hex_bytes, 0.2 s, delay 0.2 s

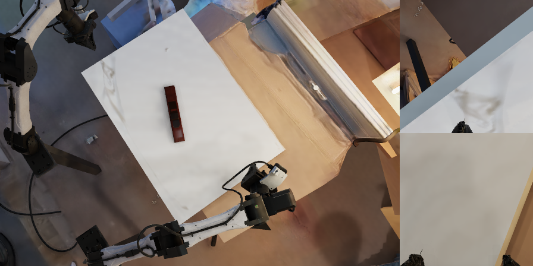R 187 1333 114, 6 71 70, 77 42 -48, 42. L -372 1337 544, 37 85 -37, 92 -39 1, 0. Camera 1406, 0 98 18, 100 0 0

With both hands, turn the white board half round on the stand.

78E84A8898068148248F486379C8DF8277D67DDFFF
